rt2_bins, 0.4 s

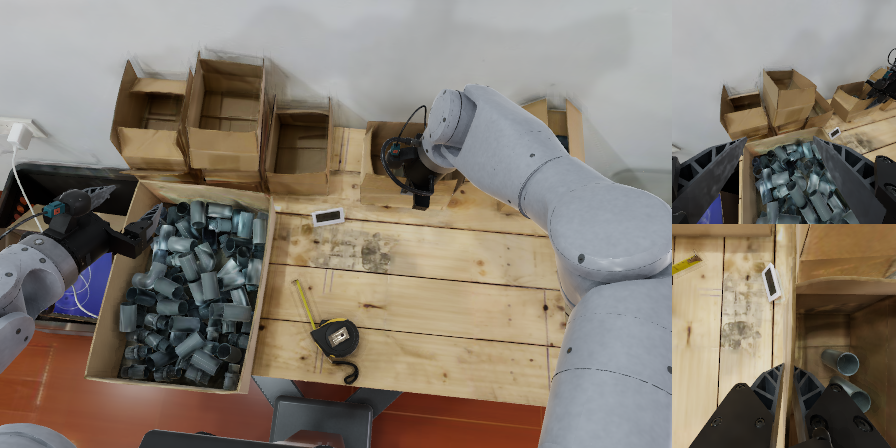R 503 -118 101, -1 24 -97, 100 2 0, 4. L 354 296 284, 79 -21 -57, -26 -97 0, 78. Camera 105 -31 942, 35 4 -94, 11 -99 0

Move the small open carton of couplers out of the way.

0 131 129 115 128 128 128 255 128 128 128 128 128 128 0
